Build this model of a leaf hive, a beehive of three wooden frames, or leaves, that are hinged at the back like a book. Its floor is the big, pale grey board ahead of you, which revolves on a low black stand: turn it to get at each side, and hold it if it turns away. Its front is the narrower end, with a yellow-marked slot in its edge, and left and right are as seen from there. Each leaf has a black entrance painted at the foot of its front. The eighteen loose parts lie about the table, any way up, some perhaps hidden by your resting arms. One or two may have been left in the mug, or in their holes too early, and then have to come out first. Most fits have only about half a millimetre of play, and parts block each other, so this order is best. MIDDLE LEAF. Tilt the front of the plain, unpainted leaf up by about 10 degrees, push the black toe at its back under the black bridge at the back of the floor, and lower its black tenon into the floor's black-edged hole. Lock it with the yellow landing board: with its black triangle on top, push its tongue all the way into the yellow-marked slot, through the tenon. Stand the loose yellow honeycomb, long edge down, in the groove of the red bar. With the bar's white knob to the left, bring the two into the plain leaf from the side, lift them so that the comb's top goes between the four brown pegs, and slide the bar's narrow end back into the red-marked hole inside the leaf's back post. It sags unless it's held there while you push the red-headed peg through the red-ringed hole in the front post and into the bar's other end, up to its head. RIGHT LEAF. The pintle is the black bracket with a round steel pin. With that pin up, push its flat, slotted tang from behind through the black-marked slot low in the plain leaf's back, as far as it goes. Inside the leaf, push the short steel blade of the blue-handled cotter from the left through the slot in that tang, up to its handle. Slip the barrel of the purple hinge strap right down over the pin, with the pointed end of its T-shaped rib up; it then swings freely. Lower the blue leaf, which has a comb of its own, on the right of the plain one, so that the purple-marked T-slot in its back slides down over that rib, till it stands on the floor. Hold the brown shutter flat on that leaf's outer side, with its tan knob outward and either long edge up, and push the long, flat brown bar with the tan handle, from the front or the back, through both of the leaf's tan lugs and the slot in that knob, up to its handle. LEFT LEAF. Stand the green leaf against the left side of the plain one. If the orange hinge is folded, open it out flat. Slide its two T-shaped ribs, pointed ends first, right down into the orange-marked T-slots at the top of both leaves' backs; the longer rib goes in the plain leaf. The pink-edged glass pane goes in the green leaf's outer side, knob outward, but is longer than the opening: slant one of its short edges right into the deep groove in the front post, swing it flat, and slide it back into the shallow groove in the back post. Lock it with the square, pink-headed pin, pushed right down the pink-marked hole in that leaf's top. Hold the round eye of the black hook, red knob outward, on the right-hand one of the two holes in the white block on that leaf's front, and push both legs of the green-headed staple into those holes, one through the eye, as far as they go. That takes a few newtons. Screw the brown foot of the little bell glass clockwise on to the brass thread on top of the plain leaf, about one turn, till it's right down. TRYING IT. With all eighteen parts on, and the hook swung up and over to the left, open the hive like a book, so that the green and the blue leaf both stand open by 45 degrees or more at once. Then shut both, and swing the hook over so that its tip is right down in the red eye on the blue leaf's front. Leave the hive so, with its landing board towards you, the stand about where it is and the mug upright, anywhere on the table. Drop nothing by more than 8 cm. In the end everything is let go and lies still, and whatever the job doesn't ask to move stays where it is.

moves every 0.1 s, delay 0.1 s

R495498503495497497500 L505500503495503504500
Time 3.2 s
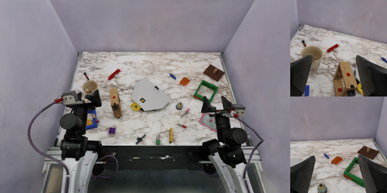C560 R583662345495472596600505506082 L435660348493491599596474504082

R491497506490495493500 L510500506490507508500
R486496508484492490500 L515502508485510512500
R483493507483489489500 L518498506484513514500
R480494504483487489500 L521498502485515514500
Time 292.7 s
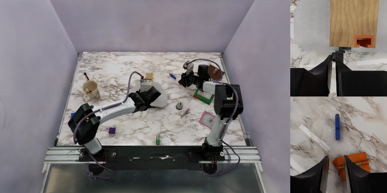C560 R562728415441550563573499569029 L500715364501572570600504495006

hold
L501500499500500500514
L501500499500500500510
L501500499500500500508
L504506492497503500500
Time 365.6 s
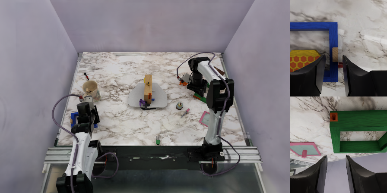C560 R594724382523596486552500585035 L424727344482571568597500525031

L496508509502499502500
L497508507
L496508506
L496507507
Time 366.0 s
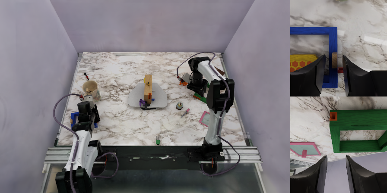C560 R594723382523596486552500585035 L424729346482570569597500525031

L496508507
L496510507
L496510507
L495510506
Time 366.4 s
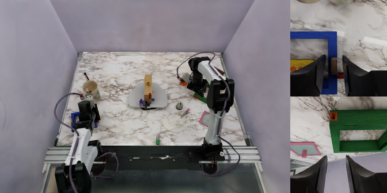C560 R594723382523596486552500585035 L424731348482571569597500525031

L495509507
L495507507
L495507506
L495508505
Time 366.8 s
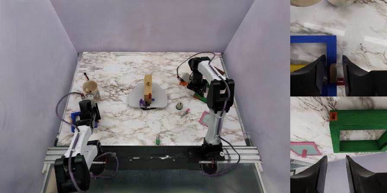C560 R594723382523596486552500585035 L423733350482571568597501525031

L495509506
L496509505
L496507502
L497504500
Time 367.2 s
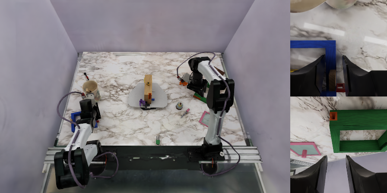C560 R594723382523596486552500585035 L423735352482571568597501525031

L497503499
L497504498
L497504498
L497504498
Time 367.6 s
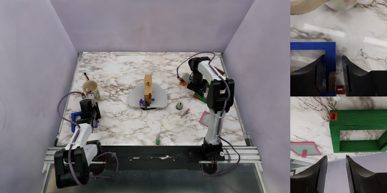C560 R594723382523596486552500585035 L423735352482570569597501525031

L497502499
L498501499
hold
hold
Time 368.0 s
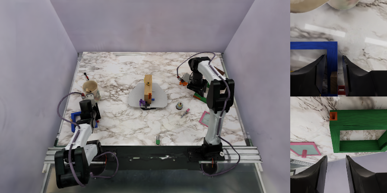C560 R594723382523596486552500585035 L422735352481570569597501525031

hold
hold
L500500500500500500468
L500500499500500500468
L500500499500500500480
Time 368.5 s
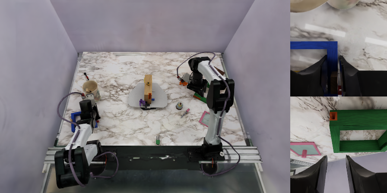C560 R594723382523596486552500585035 L422735352480570569597502526016

L501500500500500500485
L501500500500500500485
L501500500500500500485
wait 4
L500493499
L499486499
L499474499
L499462501
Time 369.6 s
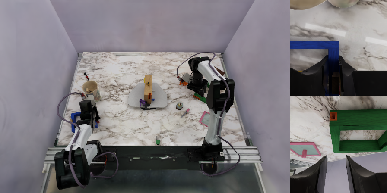C560 R594723382523596486552500585035 L422735350481571568597502526016

L503456504501498494490
L507455505501497489490
L514462501499495481490
L519469496497494476490
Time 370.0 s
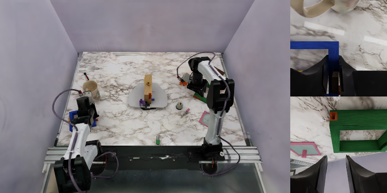C560 R594723382523596486552500585035 L423725351483573567596497528016

L524467499496493472490
L527463504496493471490
L530458510496493470490
L531455512497492470490
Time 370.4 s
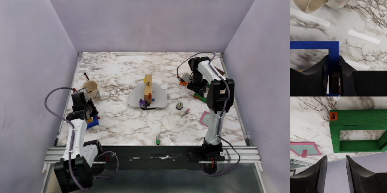C560 R594723382523596486552500585035 L428717351496578562590476536016

L532453516496491470490
L532451519495490470490
L534450525493490470490
L535449527493490470490
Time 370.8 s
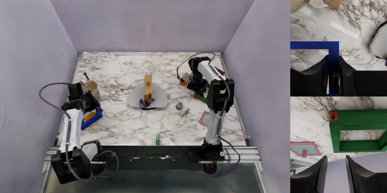C560 R594723382523596486552500585035 L434706357509581558577458547016

L540450530491491470490
L542450532490491470490
L544452534489490470490
L545454534488490470490
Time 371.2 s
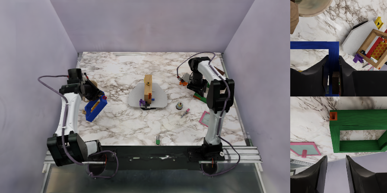C560 R594723382523596486552500585035 L443694368522582553561446558016

L545460531487490473490
L544465529487491475490
L542469526487492478490
L542473524486492478490
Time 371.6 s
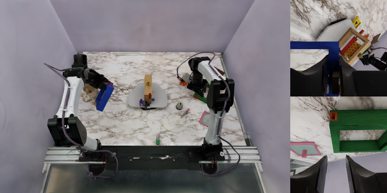C560 R594723382523596486552500585035 L453687380534582547544442569016

L543475524485492478490
L540478520487493480490
L542481519486493480490
L544483519484493480490
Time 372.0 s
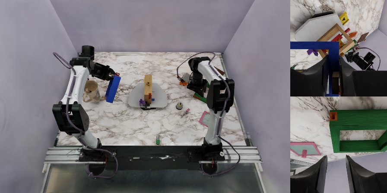C560 R594723382523596486552500585035 L462685389541582541531446578016

L540482516486494482490
L543486516484493481490
L544490514481492481490
L537489509484494483490
